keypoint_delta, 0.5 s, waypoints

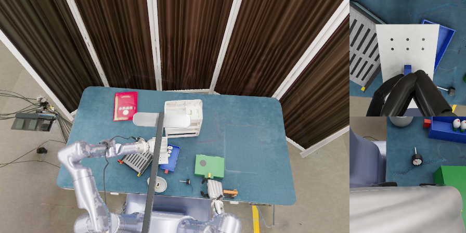R 166 1263 194, -67 73 16, 15 -9 99, 39, tips -15 95 117, -32 123 143, -31 74 86, -43 74 67, -58 71 57. L -71 1169 383, 1 100 -8, 100 -1 5, 10, tips 17 99 109, 43 105 137, 34 77 77, 47 83 63, 62 81 51. Camera 1320, 1 89 45, 100 -1 0

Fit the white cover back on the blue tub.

R500500500500501495501500506t500500500i500499500 L538555487487500495506500503i500500500
